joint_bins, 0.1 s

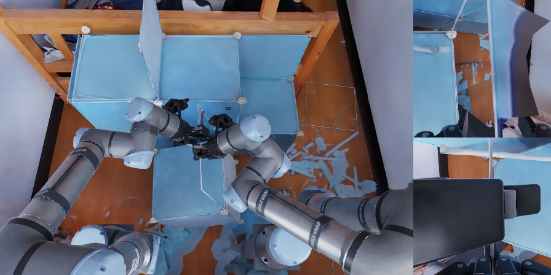R joints -41 -75 -141 -26 112 55, 293 -16 816, 0 57 -82, -1 -82 -57, 4. L joints -98 -82 -130 -51 55 -13, 355 -34 813, 1 -58 -82, 3 -82 58, 59. Camera -34 -52 1794, 38 0 -93, 0 -100 0

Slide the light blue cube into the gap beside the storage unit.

128 128 128 128 128 128 0 128 127 128 129 128 128 173
